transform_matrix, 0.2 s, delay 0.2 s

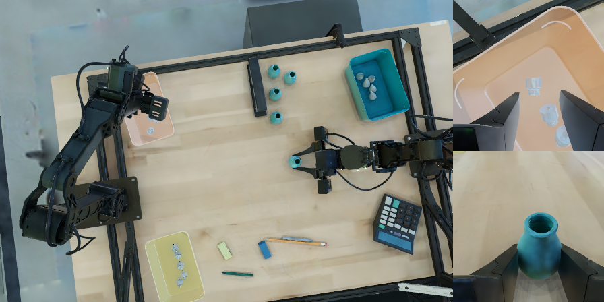R 34 -76 26, 9 88 -47, 99 -10 1, 29. L 281 340 65, 35 -15 -93, -41 -91 -1, 32. Camera 34 131 1009, 6 -1 -100, -15 -99 0
right matrix: 0.044 0.995 0.094 0.034 0.466 -0.104 0.879 -0.076 0.884 0.006 -0.468 0.026; gripper: 0.029
left matrix: 0.841 -0.414 0.348 0.281 -0.386 -0.910 -0.149 0.340 0.379 -0.009 -0.925 0.065; gripper: 0.032

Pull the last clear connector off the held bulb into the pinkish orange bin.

right matrix: 0.043 0.995 0.095 0.034 0.467 -0.104 0.878 -0.076 0.883 0.006 -0.469 0.025; gripper: 0.015
left matrix: 0.831 -0.413 0.372 0.276 -0.383 -0.910 -0.157 0.342 0.404 -0.012 -0.915 0.080; gripper: 0.033
